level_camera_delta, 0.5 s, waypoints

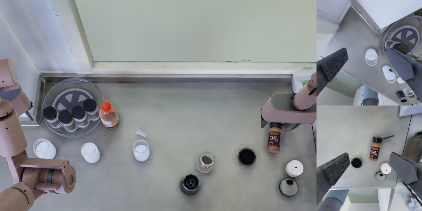R 359 1088 383, -2 100 4, 100 2 -5, 82. L -415 1068 369, -3 100 2, 74 1 68, 82. Camera 1230, 0 93 38, 100 0 0

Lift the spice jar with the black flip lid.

R522557486496520499500 L501499502
